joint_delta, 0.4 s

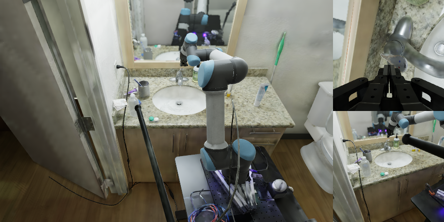R joints -180 -61 78 -134 -86 83, 781 154 185, 45 7 -89, -88 -13 -46, 1. Camera -574 487 1015, 72 -12 -69, -16 -99 1

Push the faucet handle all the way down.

R497497530474502497499
